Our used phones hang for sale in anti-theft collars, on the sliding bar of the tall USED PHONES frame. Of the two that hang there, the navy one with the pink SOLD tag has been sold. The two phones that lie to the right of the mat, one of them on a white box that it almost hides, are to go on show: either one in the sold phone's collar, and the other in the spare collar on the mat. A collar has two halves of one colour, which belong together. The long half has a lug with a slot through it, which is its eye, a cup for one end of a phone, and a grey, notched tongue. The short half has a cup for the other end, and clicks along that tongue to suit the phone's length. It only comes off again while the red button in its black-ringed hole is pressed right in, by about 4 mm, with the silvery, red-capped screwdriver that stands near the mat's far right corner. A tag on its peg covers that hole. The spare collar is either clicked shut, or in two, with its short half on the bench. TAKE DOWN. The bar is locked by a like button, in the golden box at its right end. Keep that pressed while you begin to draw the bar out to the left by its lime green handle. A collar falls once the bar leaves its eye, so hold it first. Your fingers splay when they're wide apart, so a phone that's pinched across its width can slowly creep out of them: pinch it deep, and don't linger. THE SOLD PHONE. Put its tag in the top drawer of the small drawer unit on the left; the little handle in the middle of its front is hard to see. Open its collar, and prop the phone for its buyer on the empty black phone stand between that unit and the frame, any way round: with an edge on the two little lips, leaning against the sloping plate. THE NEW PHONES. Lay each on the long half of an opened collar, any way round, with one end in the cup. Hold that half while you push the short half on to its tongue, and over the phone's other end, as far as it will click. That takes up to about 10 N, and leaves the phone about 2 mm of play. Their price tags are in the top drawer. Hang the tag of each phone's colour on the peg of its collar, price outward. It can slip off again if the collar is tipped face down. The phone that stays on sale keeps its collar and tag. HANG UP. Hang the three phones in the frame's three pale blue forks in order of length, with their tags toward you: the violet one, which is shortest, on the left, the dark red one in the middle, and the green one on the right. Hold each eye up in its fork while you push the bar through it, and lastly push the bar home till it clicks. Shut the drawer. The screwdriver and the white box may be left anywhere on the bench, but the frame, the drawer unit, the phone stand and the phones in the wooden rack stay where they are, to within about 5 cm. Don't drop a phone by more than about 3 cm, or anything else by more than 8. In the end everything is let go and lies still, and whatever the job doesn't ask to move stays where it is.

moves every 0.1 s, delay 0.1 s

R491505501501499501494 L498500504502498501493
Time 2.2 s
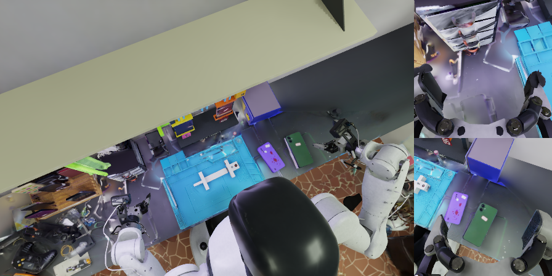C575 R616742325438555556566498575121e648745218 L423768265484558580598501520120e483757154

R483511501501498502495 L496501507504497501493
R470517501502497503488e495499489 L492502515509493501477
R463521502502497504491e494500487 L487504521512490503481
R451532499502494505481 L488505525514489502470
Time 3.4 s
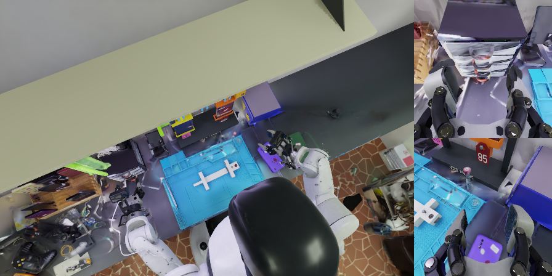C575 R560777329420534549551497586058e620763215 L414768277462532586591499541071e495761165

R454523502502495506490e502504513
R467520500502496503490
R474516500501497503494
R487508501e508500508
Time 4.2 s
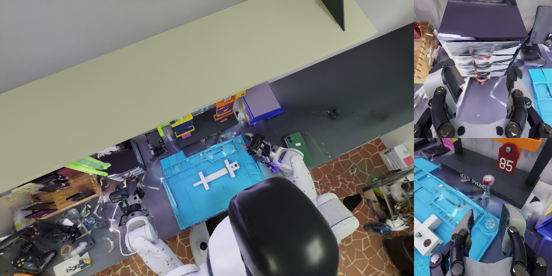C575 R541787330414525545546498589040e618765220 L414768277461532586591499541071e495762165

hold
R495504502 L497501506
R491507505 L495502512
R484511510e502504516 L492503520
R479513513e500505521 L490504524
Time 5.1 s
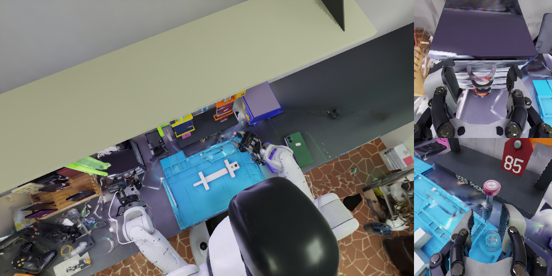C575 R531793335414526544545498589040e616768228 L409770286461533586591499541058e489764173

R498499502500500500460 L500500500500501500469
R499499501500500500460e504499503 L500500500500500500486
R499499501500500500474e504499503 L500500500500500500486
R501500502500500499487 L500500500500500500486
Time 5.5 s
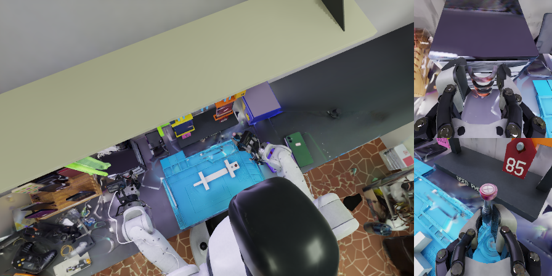C575 R530793335414526544545499589013e616768229 L409770286462532587591499541041e489764173

R501500502500501500487
R501499502500501500487
L501500497
L502500495
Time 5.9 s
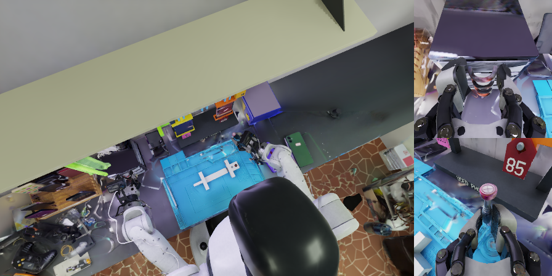C575 R530793335414526544545498589013e616768229 L409770286462532587591499541041e489764172

R501498502 L507500485
R501497501 L510500476
R501487501 L514500466
R501477501 L517500460
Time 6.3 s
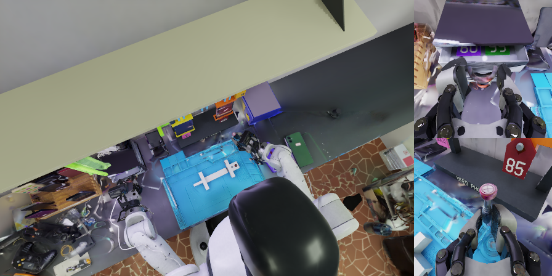C575 R530792335414526544545499589013e616768229 L413770278462532587591499541041e495761165

R501477501 L517501458
R499482499 L517501459
R499491499 L513501469
R499497499e505499502 L509501478
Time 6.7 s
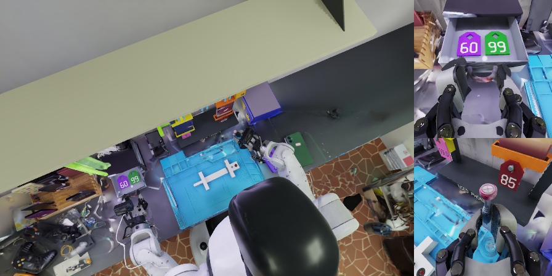C575 R530784336414526545546498589013e616768229 L420770263462532587591499541041e504755155

Re505499502 L504501488
R498501497 L501501495
R498501497
R498501497
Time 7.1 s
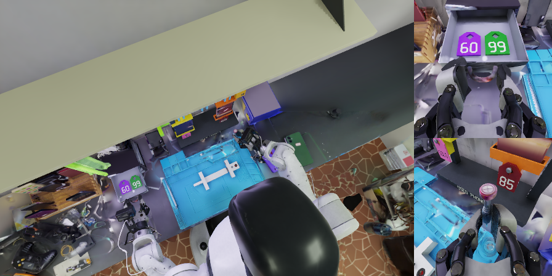C575 R530784336415526545546498589013e617768230 L421770260462532587591499541041e507752152

R498500498
hold
hold
hold
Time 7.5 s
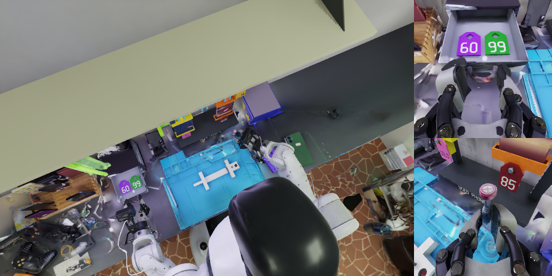C575 R530784336414526545546498589013e617768230 L421770260462532587591499541041e507752152

R501498493500497500490 L500500500500500500522
R501497486500495500490 L500500500500500500522
R504494470500489499490 L500500500500500500516
R506490457500484498490
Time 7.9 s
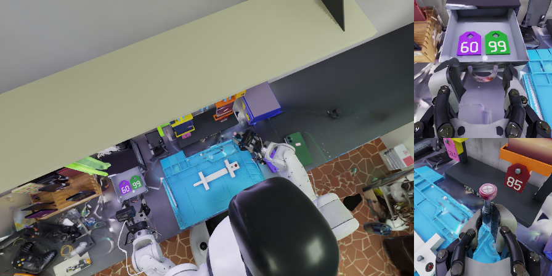C575 R529782328410526536537499593013e623765229 L421770260462532587591499541062e507752152

R509487448500481498490e546479498 L503499495
R509486441500479498490e552472502 L505498489
R507491449500482497490 L508496488499502501500e502488485
R505493462500487498490 L511497490498504501500e499488483
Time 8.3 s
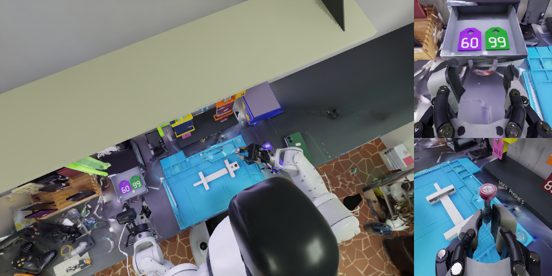C575 R531777306404528510510499599013e637758229 L422770256462533587592499540062e508750149

R504501478500492499490e525482508 L513498496497507500500
R503508488500496499490e523483512 L513499501497509500500
R503516493 L517501506495513501500
R501516497 L523503508493517501500
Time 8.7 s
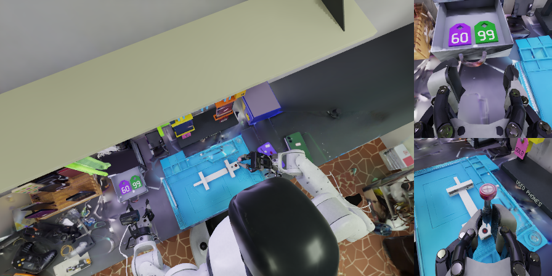C575 R532778299404529503503498600013e645752231 L428770256472537588595501530062e504747145

R500510500e510492511 L531502512490523501500
R500503500e515488516 L538503514489528501500
R501502499 L540502516489530502500
L539505515488530502500e427492497
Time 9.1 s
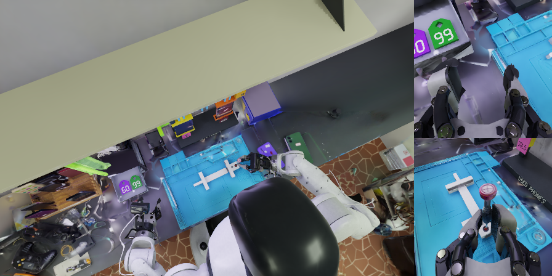C575 R532781299404529503502498600013e648749234 L445773262507552585600503491062e484746141

L540507515488530503500e421488505
Re509491511 L540511514488530504500
Re510490513 L541514515489531505500
R501502498 L541517515490531506500e432489541
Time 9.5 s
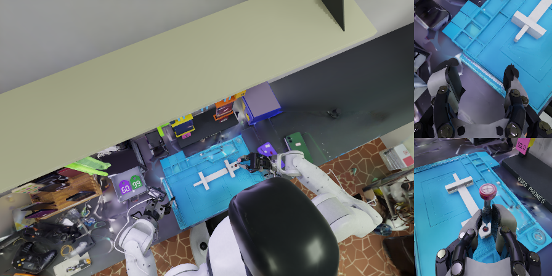C575 R532781299404529503503498600013e650748236 L462778266534565568589502454062e460744145

L542520516492530507490e440490549
L540524515492530508490
Re507493510 L536521514493527507482
Re507492510 L531516514495523506487
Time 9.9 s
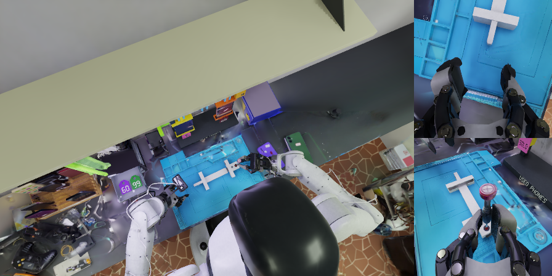C575 R532781299404529503503498600013e651747237 L482789271551578537558501418048e439742166

L521510511497515504488e485498538
L514506508499509502494e485492525
L504504503499505502500
L502501501
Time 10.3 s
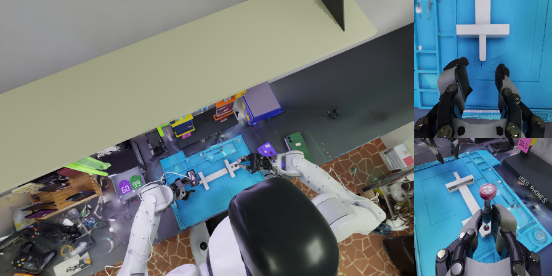C575 R532781299404529503502498600013e652746239 L489792273553581526544500410037e434743178

L500500500
hold
hold
hold
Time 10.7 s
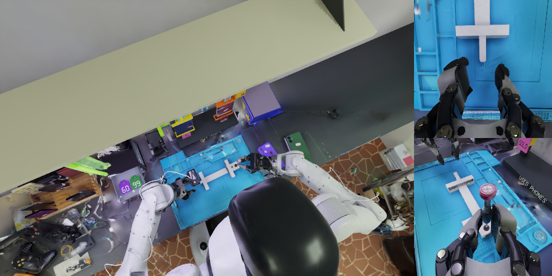C575 R532781299404529503503498600013e652745239 L489792273553581526544500410037e434743179

L503505501
L506509502
L512515505
L516520506e501503509
L515519505e497498509
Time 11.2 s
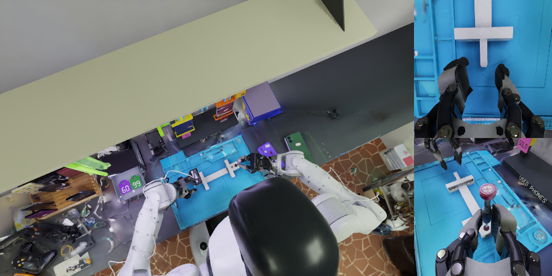C575 R532781299404529503503498600013e652745239 L492797275552581526544500410037e436745181

L509516503
L506510503
L506506502
L502503501500499500464e493493503
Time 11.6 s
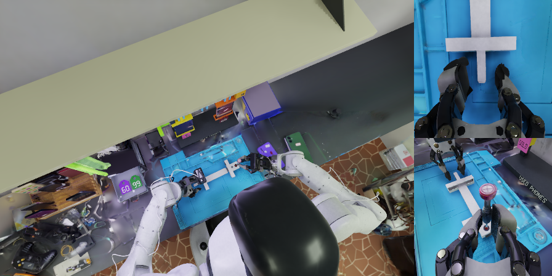C575 R532781299404529503503498600013e652745239 L495803276552581525544500410037e436745183

L501500501500499500464e492492503
L499499500500501500477
L501499500501501499489
L501500500501500500489
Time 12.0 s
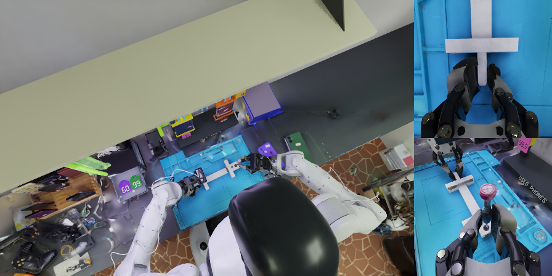C575 R532781299404529503503498600013e652745239 L496803276553581526544500410013e435744184

L500500500500500500488
hold
hold
hold
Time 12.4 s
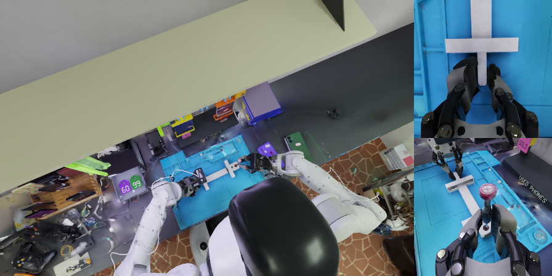C575 R532781299404529503503498600013e652745239 L496803276553581526544500410013e435744184

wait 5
R499503500
R499506500500500501490
R499508500500500502490
R500510500
R500506500
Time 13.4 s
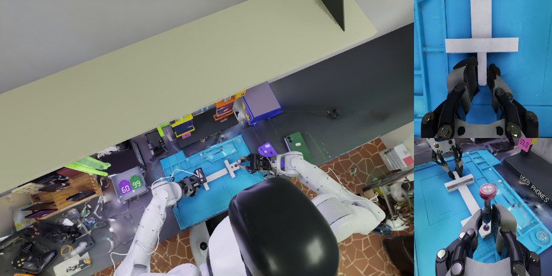C575 R532784298404527503503498600013e652746239 L496803276553581526544500410013e435744184

R499506500500500501490e501499505
R499507500e501499505
R501507500
R500506501
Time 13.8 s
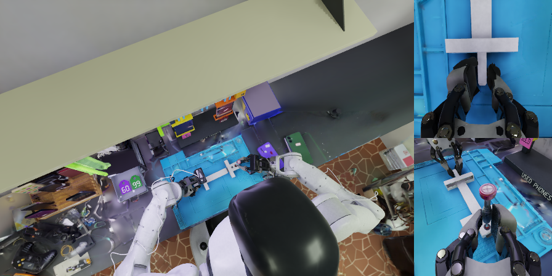C575 R532786298404526503502499600013e651746239 L496803276553581526544500410013e435744184

R500508501
R500506500
R499505500
R499507500
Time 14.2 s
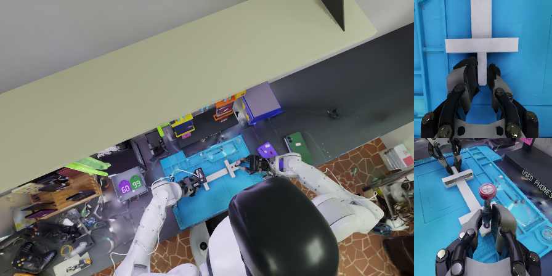C575 R532789298404526503503498600013e651747240 L496803276553581526544500410013e435744184

R500506500e500499504
R501503500e502498504
R501503500
R501503500
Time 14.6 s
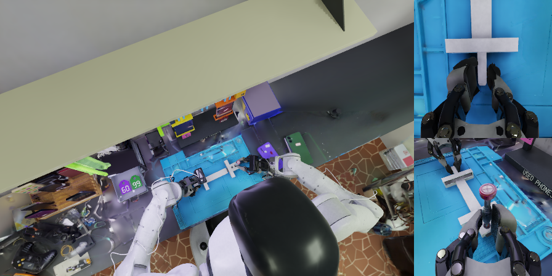C575 R532789298403526503503498600013e651747240 L496803276553581526544500410013e435744184

R501503500
R501503500
R501502500
R501502500
R501502500 L499500499
R501502500 L497500499
R501502500 L495500498
R501502500 L494500497e489488500
R501502500 L494500497e487485501
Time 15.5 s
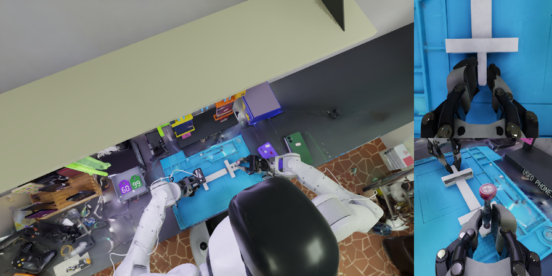C575 R532790298403526503503498600013e651747240 L495803276553581526544500410013e434743184

R501502500 L495501497
R501502500 L496501497
R501502500 L496500497
R500502500 L495501497e492489500
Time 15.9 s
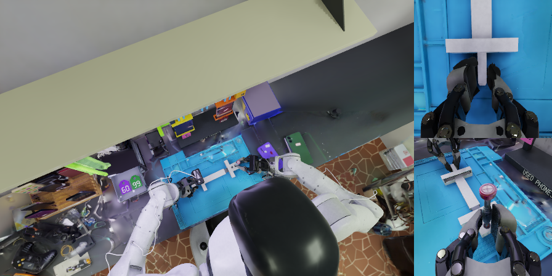C575 R532790298403526503503498600013e651747240 L493803275553581526544500410013e431739184

R500502501 L496500498e491489501
R501502500 L495501497
R501502500 L495501497
R501502500 L494501496
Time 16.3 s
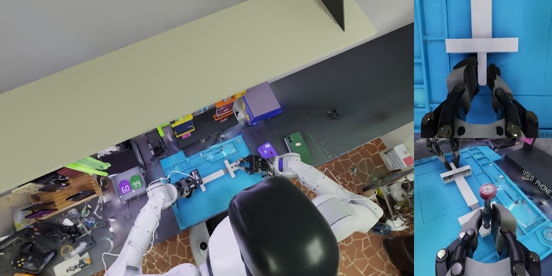C575 R532790298403526503502498600013e651747241 L491803275553581526544500410013e428737184

R501502500 L496501497
R501502500 L496501497e493490501
R501502500 L495501497e492488501
R501502500 L493501496
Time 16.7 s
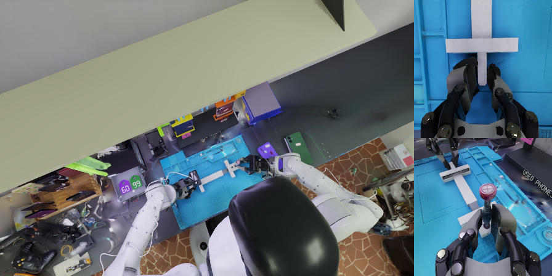C575 R532790298403526503502498600013e651747241 L490803274553581526544500410013e427735184

R501502500 L496501497
R501502500 L496501497
R501502500 L495501497
R501502500 L494501496
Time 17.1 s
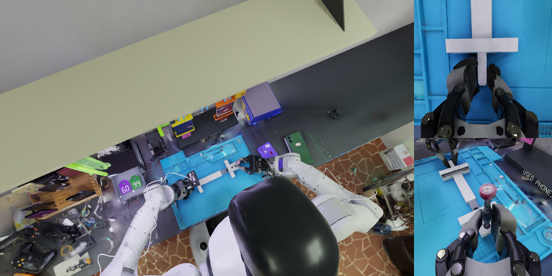C575 R532790298403526503502498600013e651747241 L488803273553581526544500410013e426732183

R501502500 L495501497e494490501
R501502500 L496501498e494490502
R501502500 L495501497
R501502500 L497501498
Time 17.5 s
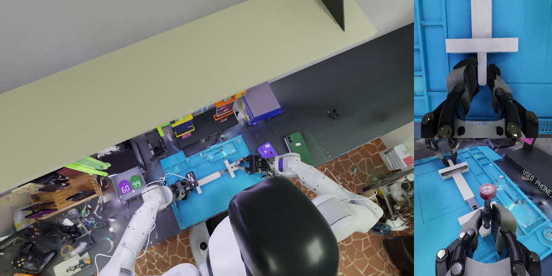C575 R532790298403526503502498600013e651747241 L486803272553581526544500410013e424730183

R501502500 L498501498
R501502500
R501502500
R501502500
R501502500
R501502500
R501502500
R501496500 L500501500500500500522
R501491500 L500501500500500500522
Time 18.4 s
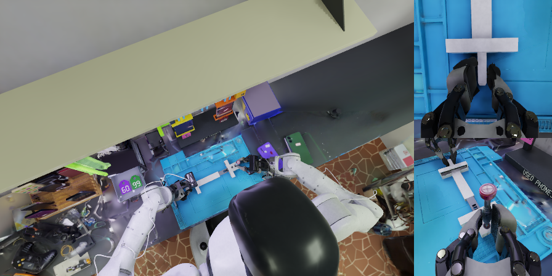C575 R532789298403526503502498600013e651747241 L486803272553581526544500410014e424729183

R500478500 L500500500500500500518
R500469500
R500464504506499503490 L497496499
R501468508510499504490 L495492498e494488499
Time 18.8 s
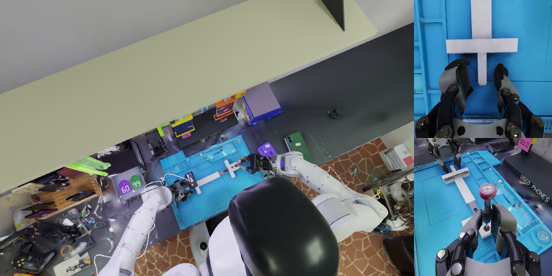C575 R532782299404527503502497600013e653744241 L486803272553581526544500410034e423728183

R503471513514499506490 L491484497501499500500e491482496
R504471516518498508490 L488478497
R506467521523498510490 L491479504502496498500
R507463526527498511490 L495481511504493496500
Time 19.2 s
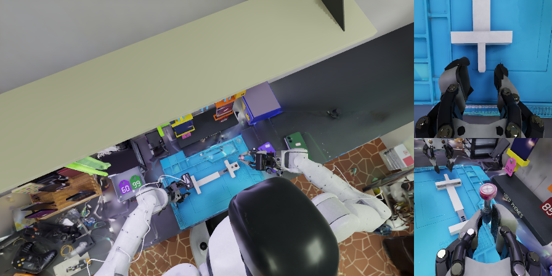C575 R533769304402517505501474597013e655742241 L482797271553580527546500411034e421723181

R508459529530498511490 L499483516506491494500
R508458529531498512490 L501484518507489494500
R508457529531497512490 L503480527509485491500
R508458529530497511490 L505474534512481488500
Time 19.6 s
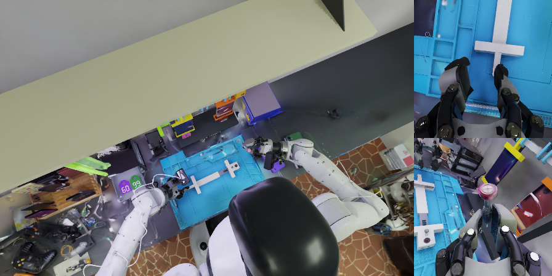C575 R537750315400496504506432573013e653744247 L481788281554570546561504421034e421721178

R508458528530497512490 L504472536513479487500
R508458528531497512490 L504472534513480487500
R507460527530498511490 L502471530513481489500
R507461526528498511490 L501469527514482490500
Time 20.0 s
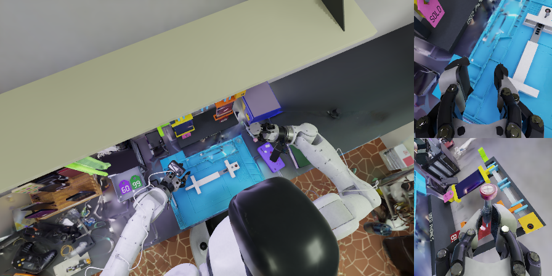C575 R541736324402482496515411543013e649746256 L480776294548552571581504442034e422723175

R505467521522498509490 L498467523515482491500
R504473517518498507490 L496466520515483492500
R500481515512498505490 L493463516516483494500
R497487516508499504490 L491460514517483495500e512518493
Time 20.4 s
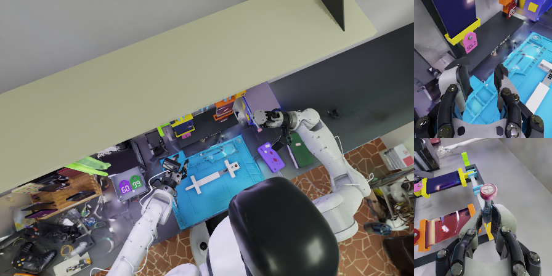C575 R543724331404474487524404515013e643748266 L476761304531529591594504467034e424727174

R495492514504499503490 L488456512519482496500e515522494
R493495514 L484452511520480496500
R495496507 L484450510521480497508
R498496501 L484449510522480497508
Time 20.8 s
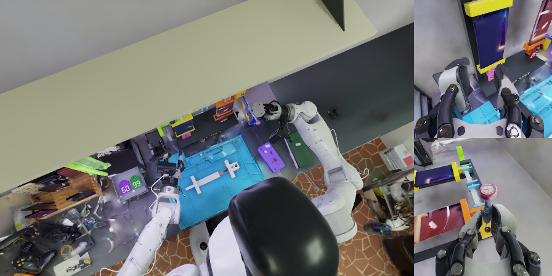C575 R542723337405472486526404511013e638748272 L468742308504501600600506496035e430735173

R500497498 L486456509518483497507
R500498498 L488464508515486497500
R500498498 L491475506511490498500e523524510
R500497498 L495485504506494498500e521520506
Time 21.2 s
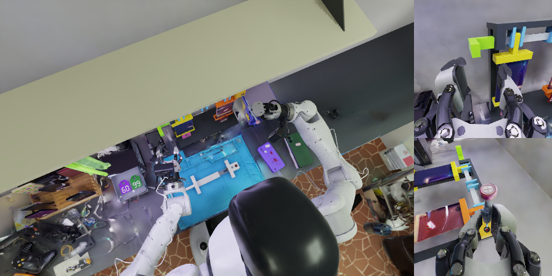C575 R542722337405472486526404510013e638748273 L462724310481476595598501520043e437745178

R500498499 L495495502502497498500
R500498499 L497499501
hold
hold
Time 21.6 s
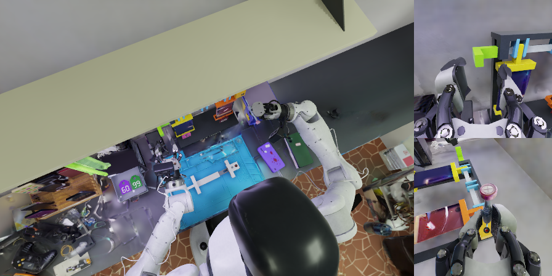C575 R542722337405472485527404511013e637748273 L461722311477473593597498524043e442750179

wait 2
L497498505
L495496511
L492495518
L489495523
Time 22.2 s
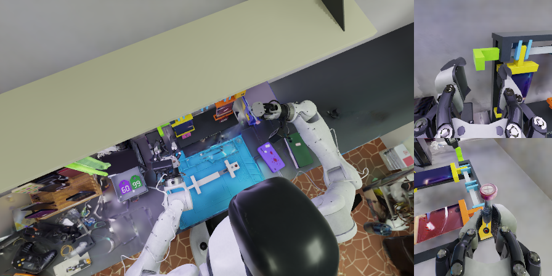C575 R542722337405472485527404511013e637748273 L459721314477473593597498524043e442750181

L490496519501500501477e507507514
L493496514501500501477e507506510
L495500507500499500486
L498499503
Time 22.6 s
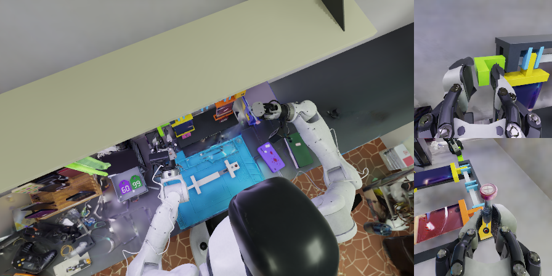C575 R542722337405472485527404510013e637748273 L456720320477472593597499524021e444752186

hold
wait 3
R498500503
R497501506
R496502508500501499490
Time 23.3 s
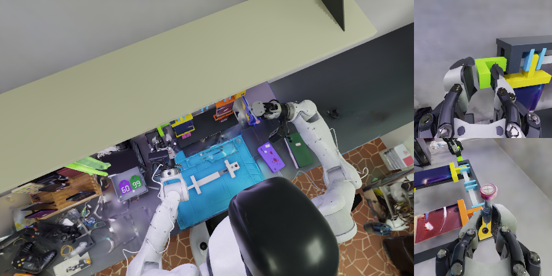C575 R541721337405471485527404510013e637748273 L456720321477472593597499524021e444752187

R496502509
R496502510
R496502509
R495502509
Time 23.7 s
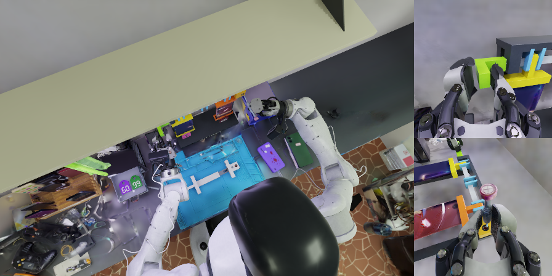C575 R540722341405472486527404510013e634748276 L456720321477472593597499524021e444752187

R495502509
R496502509
R496501508
R497501505
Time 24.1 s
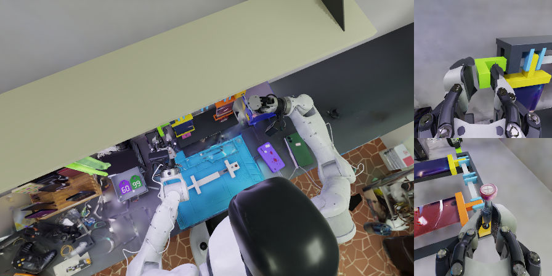C575 R538722344405472485527404510013e632748279 L456720321477472593597499524021e444752187

R498502503
R499502503
R499502503e503497501
R499502503
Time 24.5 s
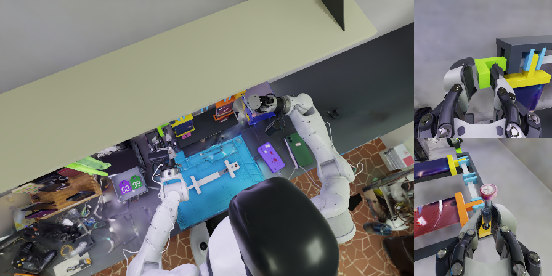C575 R538722344405472484527404510013e631748279 L456720321477472593597499524021e444752187

R499502503
R499502503
R499502503
R499502503 L498500499
R499502503 L495500498
R499502503 L495500497
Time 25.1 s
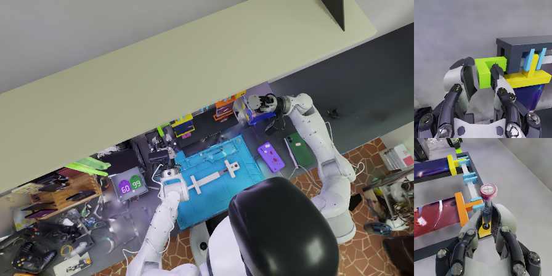C575 R538722344405472484527404510013e632748280 L456720321477472593597499524021e444752187

R499502503 L495500497
R499502503 L494500497
R499502503 L493500497
R499502503 L494499497
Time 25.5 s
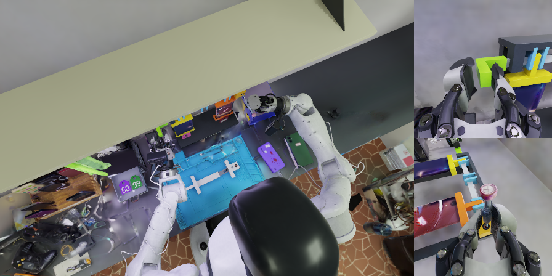C575 R538722344405472484527404510013e632748280 L454720320477472593597499523022e443751185

R500502503 L493499497
R499502503 L493500497
R499502503 L492499497
R499502503 L494499497
